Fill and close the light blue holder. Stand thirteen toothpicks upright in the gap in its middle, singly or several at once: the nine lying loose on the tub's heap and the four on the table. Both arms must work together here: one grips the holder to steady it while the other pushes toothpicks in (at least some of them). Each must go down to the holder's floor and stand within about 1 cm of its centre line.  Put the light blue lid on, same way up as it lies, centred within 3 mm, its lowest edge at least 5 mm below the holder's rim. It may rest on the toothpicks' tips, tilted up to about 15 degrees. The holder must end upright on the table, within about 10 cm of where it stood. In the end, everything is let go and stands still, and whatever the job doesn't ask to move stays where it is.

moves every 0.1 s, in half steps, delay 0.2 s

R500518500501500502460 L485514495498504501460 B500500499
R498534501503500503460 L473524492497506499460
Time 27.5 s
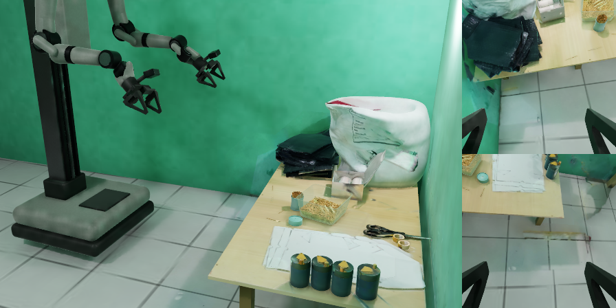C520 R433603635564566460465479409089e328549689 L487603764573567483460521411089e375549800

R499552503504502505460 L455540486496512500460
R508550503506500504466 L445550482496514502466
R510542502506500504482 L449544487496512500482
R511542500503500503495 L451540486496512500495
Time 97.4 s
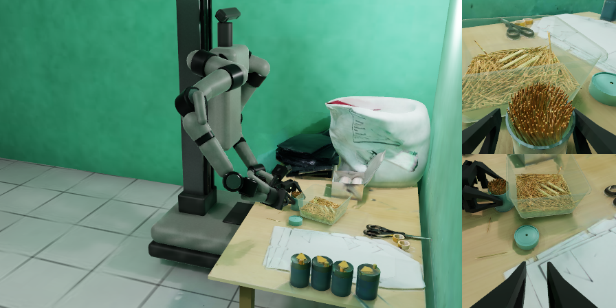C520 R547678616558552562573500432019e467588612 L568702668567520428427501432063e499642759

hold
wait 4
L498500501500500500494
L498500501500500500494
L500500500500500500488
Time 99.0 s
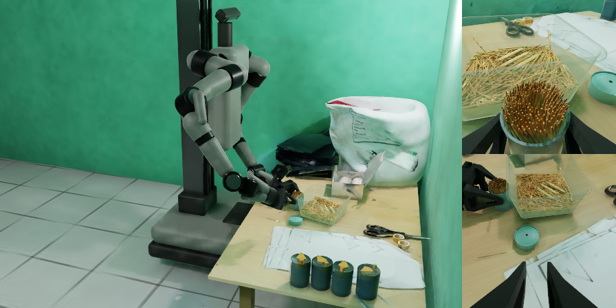C520 R548678617559552562572500431019e467587612 L568702668567521428427500432048e498642760

R497518533494526519500 L492484548493514509500e470488551
R499516543495528521500 L508484557489518510500
R505512537492530520500 L513482553485524512500
R507510536492530520500 L520484555485526512500
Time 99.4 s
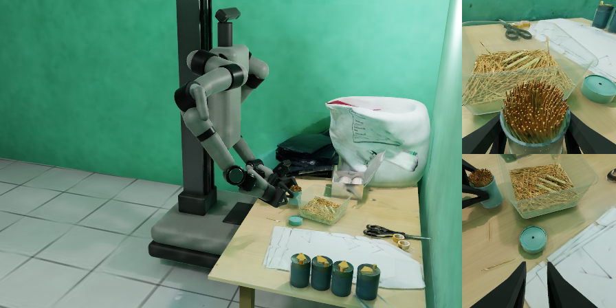C520 R547682626562560551559507420019e467583611 L565698675560519422422490438048e496640768

R505514538493532522500 L522484549483526511500
R504514541493532522500 L518486544483526511500
R507514544494532519500 L518486544483526512500
R509514550496532518500 L516490543485524512500
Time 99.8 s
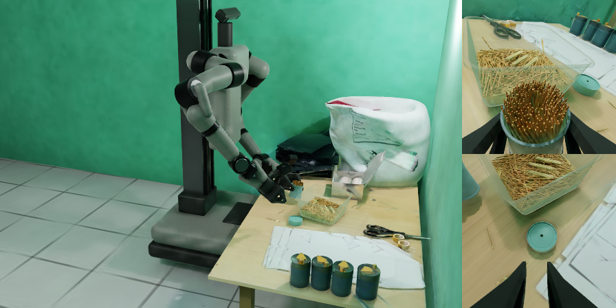C520 R547686635560574530535510407019e467582611 L569695685541512409414471458048e502637779

R508514550496530518500 L516496543487522511500
R508514550496530518500 L510498535488518509500
R509514550496532518500 L510498528491514505500
R492516537493534522500 L505498515496508501500
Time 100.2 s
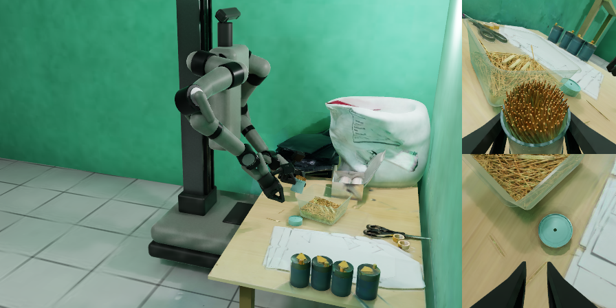C520 R547690643555582516515509402019e466591614 L571694691528506404412461472048e507635783

R509506537497518510500 L503498509
R483520542498528518500e386696696 L505488502
R449548570503536531500e422696756 L504482494
R468538571502542529500e474658764 L505486496
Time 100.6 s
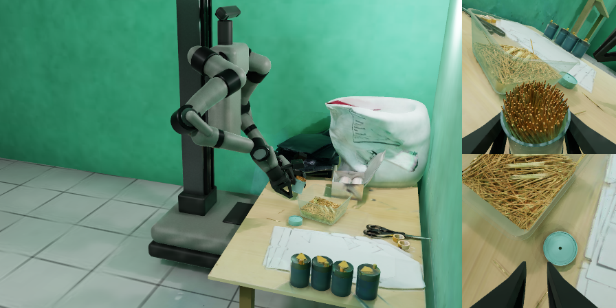C520 R553689649551586505502504400019e459612630 L571696694525506403413459475048e509634783

R497510539501532515500e505592685 L504488499
R509506531502530510500e528554641 L504490499
R506512530500524513500 L504492501
R504516535500518513500 L502494499
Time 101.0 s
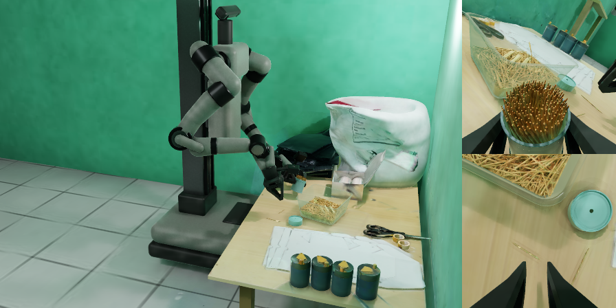C520 R549695657539592494481502402019e454634664 L572695694525505403412460475048e509634783

R502518516498512507500 L500496500
R502516506499506504500
R501516502
R506512500e511502530
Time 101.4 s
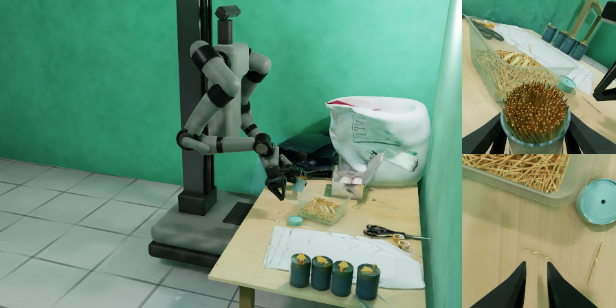C520 R549699662532594492472501404019e459638677 L572695694525505403412460475048e509634783

R508510499498502501500e513502536
R506512511
R500512511
R500506506
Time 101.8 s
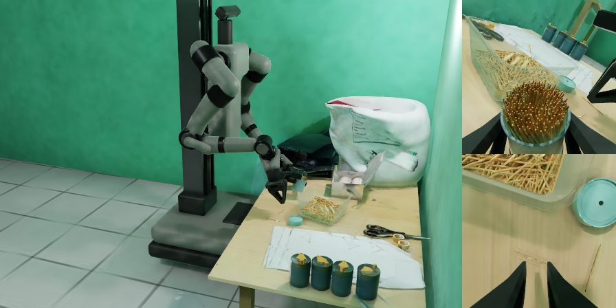C520 R550701661532594489470499404019e461639681 L572695694525505403412460475048e509634783

R503500503e505498515
R503500503e504498516
R503500509
R502500512
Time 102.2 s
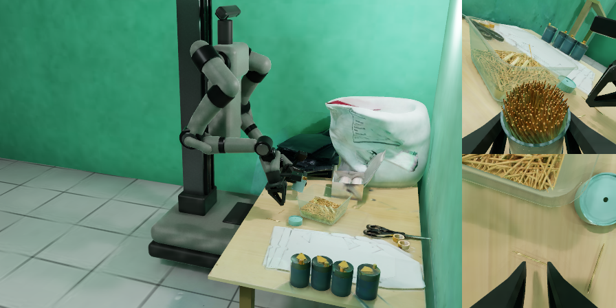C520 R550702660531594489471499404019e461639682 L572695694525505403412460475048e509634783

R503496503
hold
hold
hold
